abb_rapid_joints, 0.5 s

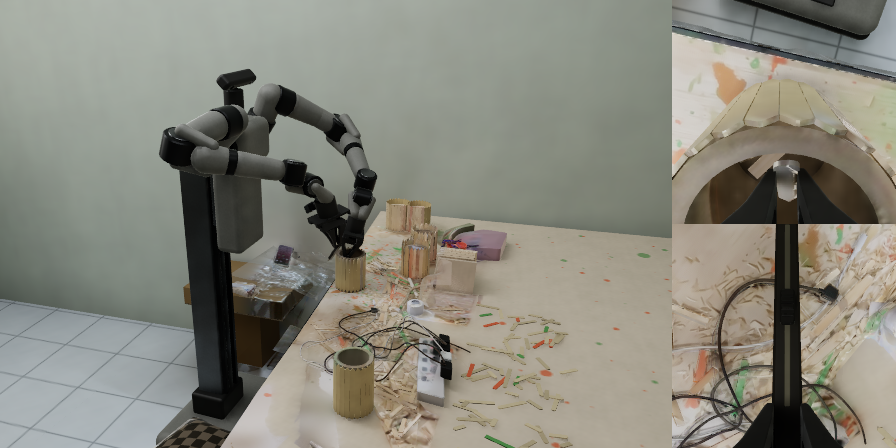R joints -45 85 -48 -133 -21 -11 -61, 382 -191 232, 19 16 -97, 63 74 24, 11. L joints -58 35 -76 -98 -21 -19 -73, 341 19 105, -23 -6 -97, -29 96 1, 8. Camera 909 -1657 857, -32 88 -34, 94 34 0
T_ROB_R: MoveAbsJ [-44.8,85.2,-48.3,-133.4,-20.7,-10.8,-61.0], vmax, fine, tool0;
T_ROB_R: g_MoveTo 11.0;
T_ROB_L: MoveAbsJ [-57.7,34.9,-76.2,-97.6,-21.2,-18.5,-73.0], vmax, fine, tool0;
T_ROB_L: g_MoveTo 8.5;

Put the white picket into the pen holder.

T_ROB_R: g_MoveTo 0.0;
T_ROB_L: MoveAbsJ [-56.5,34.0,-76.5,-96.3,-23.2,-19.2,-71.7], vmax, fine, tool0;
T_ROB_L: g_MoveTo 3.3;
